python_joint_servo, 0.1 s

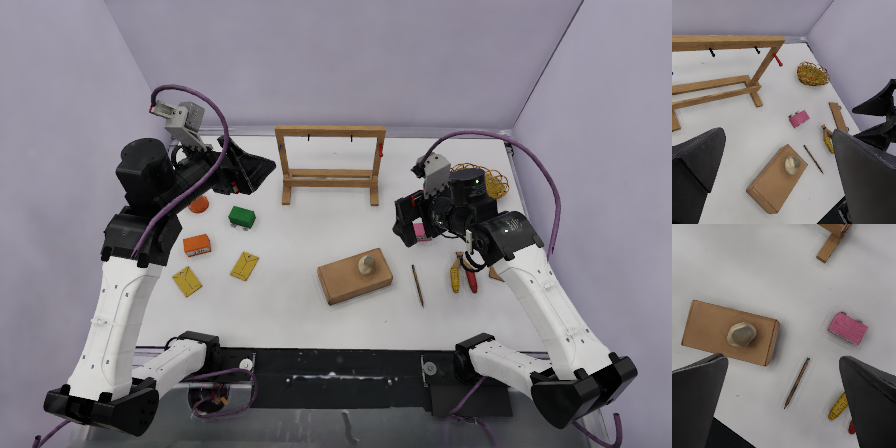R joints 22 64 71 -47 -9 -6, 270 -161 275, 63 44 -64, 54 -84 -4, 90. L joints -11 60 78 -26 27 -25, 295 166 424, 79 -59 -15, -46 -74 48, 91. Camera -149 10 974, 50 0 -87, 1 -100 1
right.servo_j([0.392, 1.126, 1.245, -0.814, -0.161, -0.108])
right.gripper.move(0.090)
left.servo_j([-0.189, 1.046, 1.355, -0.459, 0.464, -0.442])
left.gripper.move(0.091)

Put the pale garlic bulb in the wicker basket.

right.servo_j([0.515, 1.116, 1.151, -0.745, -0.026, -0.014])
